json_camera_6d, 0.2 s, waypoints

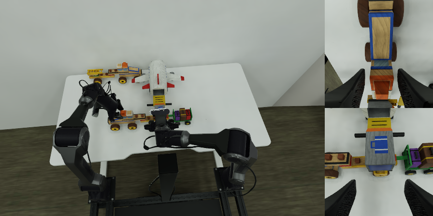R -8 68 926, -4 -18 98, 100 -4 3, 67. L -218 27 989, 35 46 82, -7 -86 51, 45. Camera 1007, -1 -50 -87
{"right": {"position": [-0.008, 0.068, 0.926], "rotation": [-0.034, -0.984, -0.177, 0.999, -0.040, 0.035], "gripper": 0.067}, "left": {"position": [-0.218, 0.027, 0.989], "rotation": [-0.935, 0.231, 0.271, -0.066, -0.860, 0.506], "gripper": 0.045}}

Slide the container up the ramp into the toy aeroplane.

{"right": {"position": [-0.008, 0.079, 0.946], "rotation": [-0.027, -0.965, -0.261, 0.999, -0.037, 0.035], "gripper": 0.068}, "left": {"position": [-0.218, 0.027, 0.989], "rotation": [-0.935, 0.230, 0.270, -0.066, -0.860, 0.506], "gripper": 0.045}}
